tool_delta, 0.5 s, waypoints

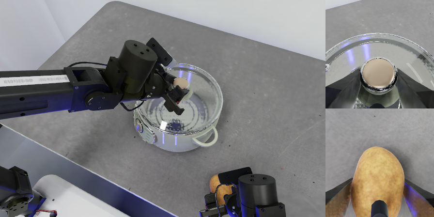R 160 577 89, -10 88 47, 98 0 21, 59. L 43 419 322, 69 56 46, 55 0 -84, 45. Camera 606, 0 85 52, 100 0 0

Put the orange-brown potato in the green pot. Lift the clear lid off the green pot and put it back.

R569497409501501499460 L534470454499500500455
